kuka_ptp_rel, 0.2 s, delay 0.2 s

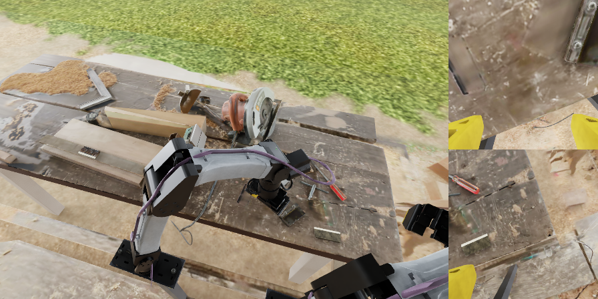R joints -55 77 84 -74 -18 -35, 203 -435 266, 47 -13 -87, -28 -96 -1, 94. L joints -50 113 90 -62 -3 -26, 259 -67 98, 10 -4 -99, -41 -91 0, 68. Camera -107 -44 777, 60 19 -78, 30 -95 0

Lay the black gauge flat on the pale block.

L: PTP_REL {A1 -1.31, A2 3.73, A3 4.10, A4 -0.16, A5 0.30, A6 1.51}
L: GRIP(68.3)
